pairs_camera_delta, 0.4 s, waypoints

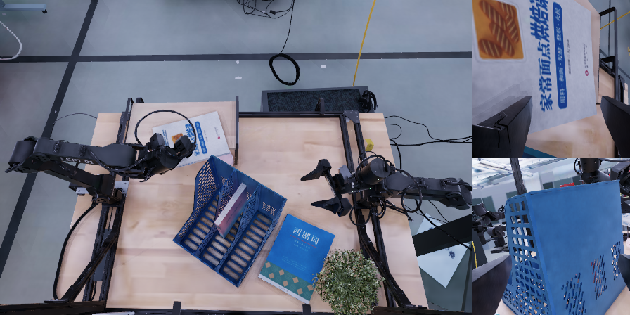R 216 99 855, -98 17 -14, -22 -78 58, 80. L -154 -25 936, 53 -31 79, 66 -43 -61, 50. Camera 1041, -3 -42 -91

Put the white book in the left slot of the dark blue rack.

R: position x=+0 y=+0 z=+0 rotation rx=+0.0 ry=+0.0 rz=+0.1 | L: position x=-9 y=+36 z=-13 rotation rx=-0.3 ry=+15.0 rz=-6.2
